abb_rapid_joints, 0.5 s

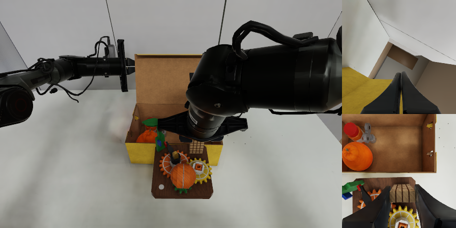R joints 54 93 -67 -27 56 67, 282 -73 176, 42 -2 -91, -3 -100 1, 32. L joints -1 146 -124 -85 64 -12, 584 78 184, 35 -92 -19, 50 0 87, 0. Camera 15 -16 491, 73 1 -68, -1 -100 -2
T_ROB_R: MoveAbsJ [54.0,93.3,-66.9,-26.7,55.9,66.6], vmax, fine, tool0;
T_ROB_R: g_MoveTo 32.0;
T_ROB_L: MoveAbsJ [-0.8,145.6,-124.4,-85.3,64.3,-11.7], vmax, fine, tool0;
T_ROB_L: g_MoveTo 0.0;

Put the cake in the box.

T_ROB_R: MoveAbsJ [37.3,98.7,-84.3,-19.8,58.8,45.4], vmax, fine, tool0;
T_ROB_R: g_MoveTo 0.0;
